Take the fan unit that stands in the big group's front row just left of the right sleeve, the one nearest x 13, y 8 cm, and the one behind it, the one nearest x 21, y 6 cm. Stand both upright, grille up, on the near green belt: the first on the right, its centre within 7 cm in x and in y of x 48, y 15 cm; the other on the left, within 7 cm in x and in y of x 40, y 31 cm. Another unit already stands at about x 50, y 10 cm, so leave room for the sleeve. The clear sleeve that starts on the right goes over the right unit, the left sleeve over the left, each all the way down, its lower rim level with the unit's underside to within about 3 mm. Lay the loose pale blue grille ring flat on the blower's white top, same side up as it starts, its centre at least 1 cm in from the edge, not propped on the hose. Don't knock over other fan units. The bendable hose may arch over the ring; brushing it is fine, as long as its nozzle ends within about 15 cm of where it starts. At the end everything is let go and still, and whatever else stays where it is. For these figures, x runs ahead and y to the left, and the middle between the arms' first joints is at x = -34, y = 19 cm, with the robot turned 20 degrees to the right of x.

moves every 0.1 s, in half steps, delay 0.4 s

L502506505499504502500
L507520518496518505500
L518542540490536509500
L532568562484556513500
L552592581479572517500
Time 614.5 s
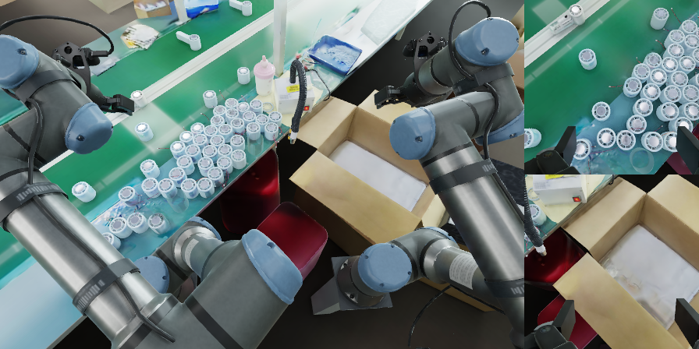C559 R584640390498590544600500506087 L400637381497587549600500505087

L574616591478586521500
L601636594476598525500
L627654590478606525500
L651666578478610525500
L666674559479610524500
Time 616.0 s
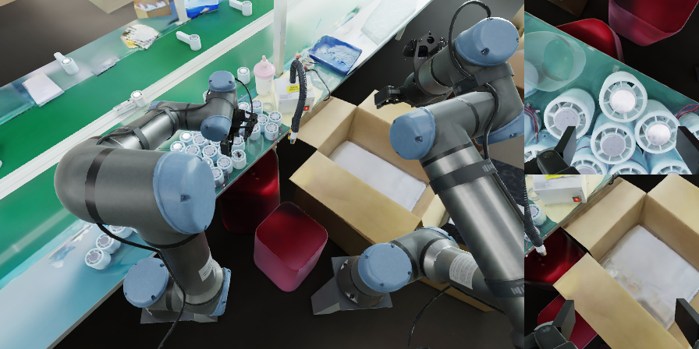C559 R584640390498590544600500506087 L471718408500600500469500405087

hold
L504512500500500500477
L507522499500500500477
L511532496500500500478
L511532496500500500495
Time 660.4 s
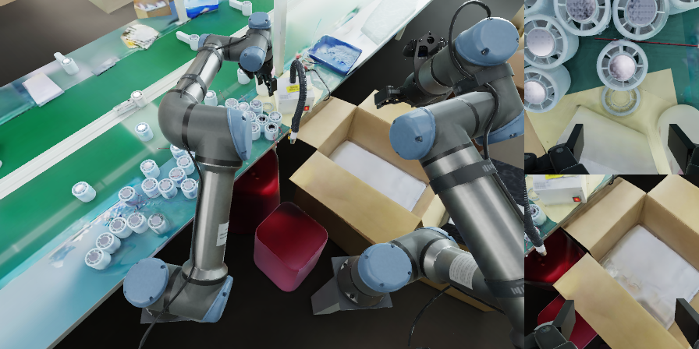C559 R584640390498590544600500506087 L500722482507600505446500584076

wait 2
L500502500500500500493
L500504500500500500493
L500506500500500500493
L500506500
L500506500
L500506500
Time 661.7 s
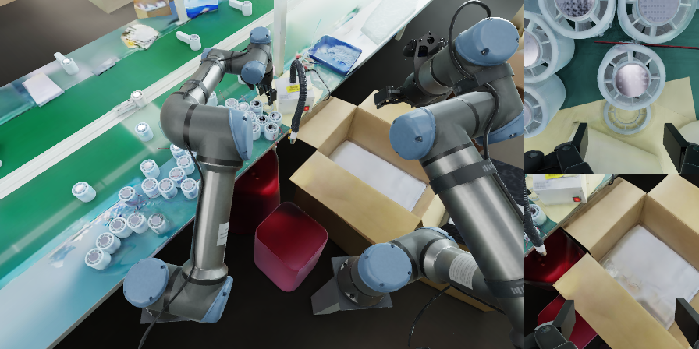C559 R584640390498590544600500506087 L500726482507600505447500585069

L499506502
L499506502
hold
L501504503
L502506501
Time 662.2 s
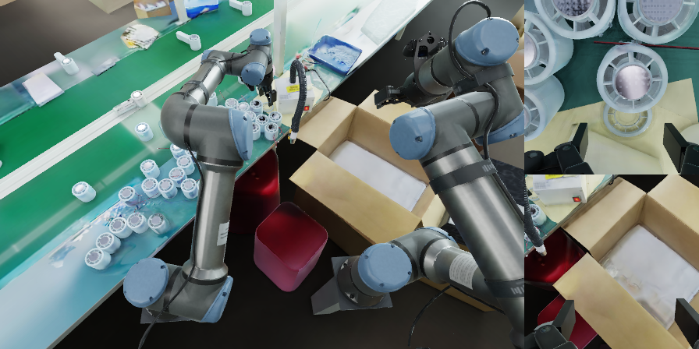C559 R584640390498590544600500506087 L500728482507600504447500585069

L501506503
L501504503
L500506500
L501504503
L500504500
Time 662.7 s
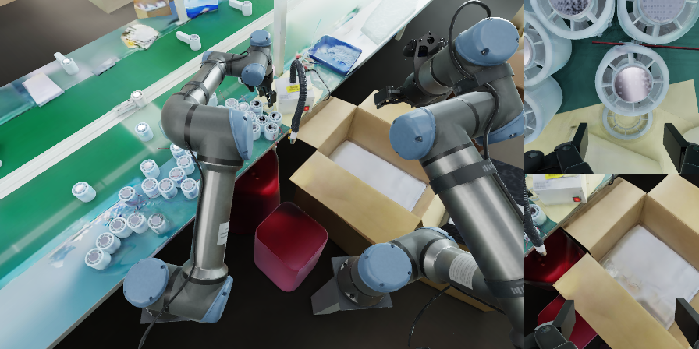C559 R584640390498590544600500506087 L500729482507600505447500585069

L501504503
L501504503
L501504503
hold
L499502502
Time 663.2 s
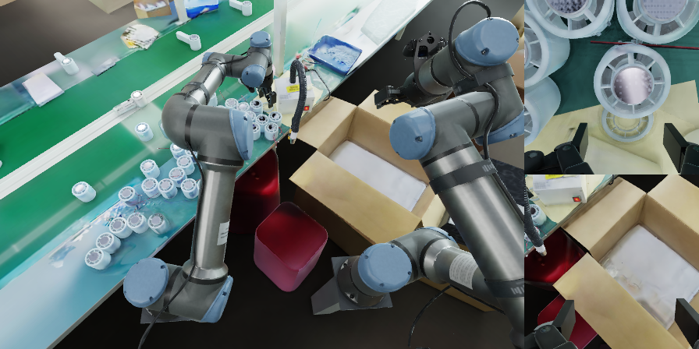C559 R584640390498590544600500506087 L500730482507600504447500585069

L499504502
L500506500
L500506500
L500506500
L502506501
L501504503
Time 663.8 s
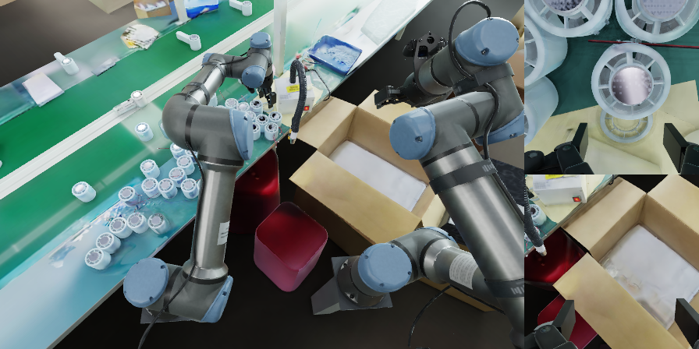C559 R584640390498590544600500506087 L500731483507600505447500585069

L501506503
L501504503
L501504503
L499504502
L500504500
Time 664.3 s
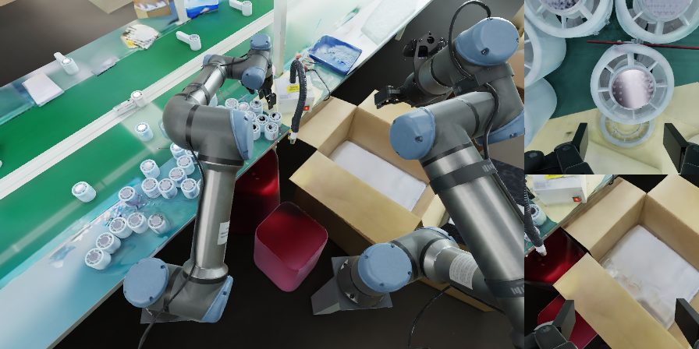C559 R584640390498590544600500506087 L500733483507600504447500585069

L500502500
L500504500
L501504503
L501506503
L501504503
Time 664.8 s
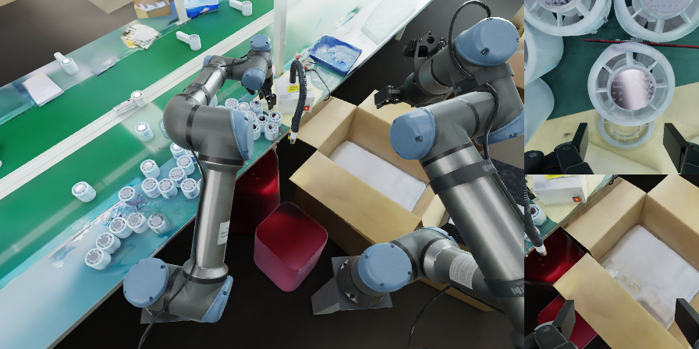C559 R584640390498590544600500506087 L500734483507600504447500585069

L499504502
L500504500
L500506500
L500506500
L500506500
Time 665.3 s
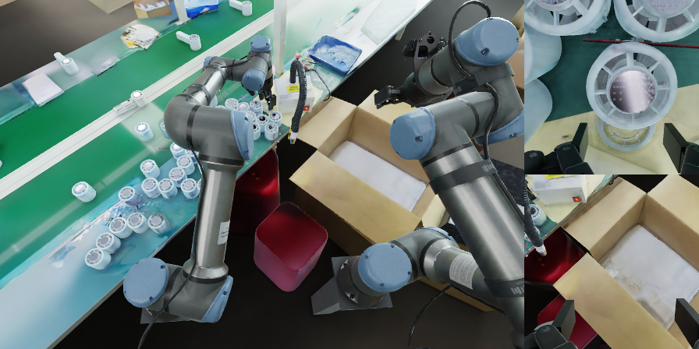C559 R584640390498590544600500506087 L500735483507600504447500585069

L500506500
L499506502
L500504500
L500504500
L501504503
